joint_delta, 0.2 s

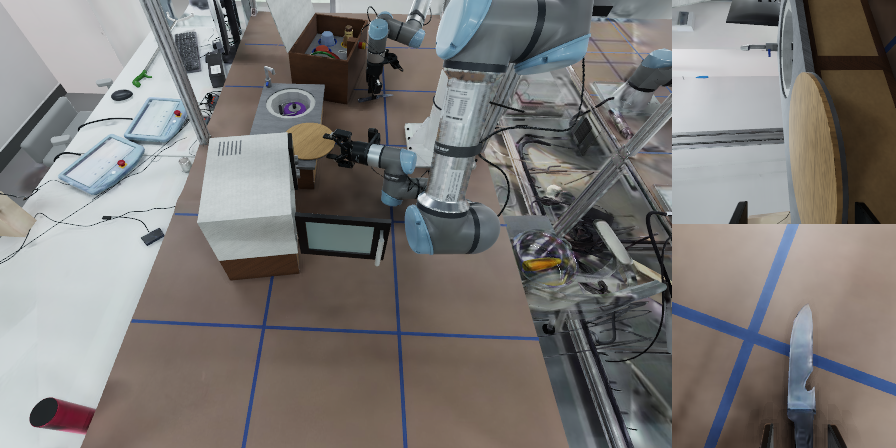R joints 20 -91 115 -71 103 234, 262 -330 25, 0 0 -100, -35 94 0, 46. L joints -10 -109 -83 -188 -32 67, 452 184 161, 91 -38 -14, -12 9 -99, 83. Camera 380 1125 1014, 2 -57 -82, -100 -4 0

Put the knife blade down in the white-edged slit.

R496505484513498504500 L490490510504490495501
